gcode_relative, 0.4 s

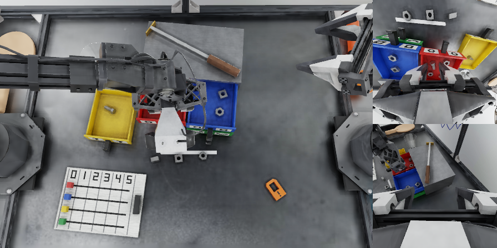R 141 -220 265, 40 68 -62, 87 -50 1, 76. L 102 40 81, 16 1 -99, -7 100 0, 33. Camera -127 -1 688, 29 1 -96, 0 -100 -1

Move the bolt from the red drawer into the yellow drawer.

T2 G91 G1 X0.3 Y0.6 Z-0.2 A-0.2 B0.0 C0.3 S0.0
